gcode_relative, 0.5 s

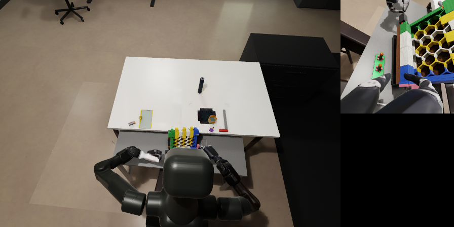R 372 -125 40, 11 77 -63, 93 14 33, 22, tips -10 88 172, -11 130 186, -17 88 124, -37 96 123, -56 103 119. L 370 131 11, 70 -69 -19, -69 -58 -42, 0, tips -10 107 162, -12 139 166, 6 108 114, 22 106 114, 43 109 112. Camera -90 49 1281, 53 3 -85, 6 -100 1

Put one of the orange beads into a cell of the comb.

T1 G91 G1 X-12.1 Y-8.0 Z-40.9 A6.0 B7.6 C-4.4 S21.6
